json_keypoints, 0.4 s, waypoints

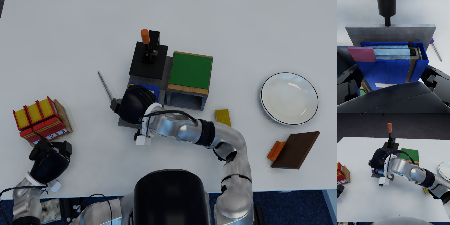R 296 74 126, 44 -8 -89, 19 98 1, 82, tips -18 34 130, -21 129 128, -49 43 59. L 214 338 54, 81 39 -45, 44 -90 1, 0, tips 3 79 121, 5 85 127, 46 40 57. Camera 1 0 849, 36 -1 -93, -2 -100 0
{"right": {"points": [242.5, 83.2, 233.4, 286.0, 23.9, 125.7, 305.3, 124.2, 126.8], "thumb": [-17.9, 34.0, 129.8], "index": [-20.6, 128.9, 127.8], "middle": [-49.1, 43.1, 59.4]}, "left": {"points": [117.5, 291.5, 107.5, 218.6, 329.2, 54.0, 209.9, 347.2, 53.9], "thumb": [3.4, 79.3, 121.4], "index": [5.0, 85.0, 127.5], "middle": [45.7, 40.0, 57.4]}}

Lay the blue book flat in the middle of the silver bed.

{"right": {"points": [242.7, 83.9, 231.3, 289.4, 44.3, 123.9, 300.6, 102.6, 123.7], "thumb": [-17.9, 34.1, 129.8]}, "left": {"points": [117.7, 291.6, 107.8, 218.7, 329.3, 54.2, 210.0, 347.3, 54.1], "thumb": [3.6, 78.7, 121.6]}}
